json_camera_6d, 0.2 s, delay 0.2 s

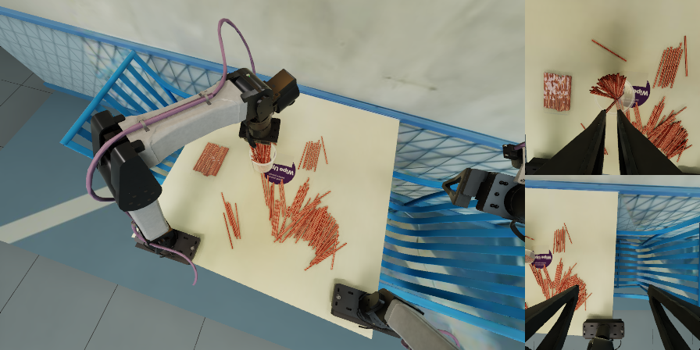R 421 34 398, 14 -7 99, 96 27 -12, 90. L -4 -111 606, 4 13 99, 99 16 -6, 13. Camera 699, 0 -38 -93
{"right": {"position": [0.421, 0.034, 0.398], "rotation": [0.255, -0.961, -0.108, 0.957, 0.267, -0.116], "gripper": 0.090}, "left": {"position": [-0.004, -0.111, 0.606], "rotation": [0.164, -0.979, 0.122, 0.986, 0.158, -0.060], "gripper": 0.013}}

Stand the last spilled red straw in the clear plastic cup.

{"right": {"position": [0.421, 0.035, 0.398], "rotation": [0.255, -0.961, -0.108, 0.957, 0.267, -0.116], "gripper": 0.090}, "left": {"position": [0.001, -0.156, 0.662], "rotation": [-0.194, -0.970, 0.145, 0.981, -0.187, 0.059], "gripper": 0.036}}
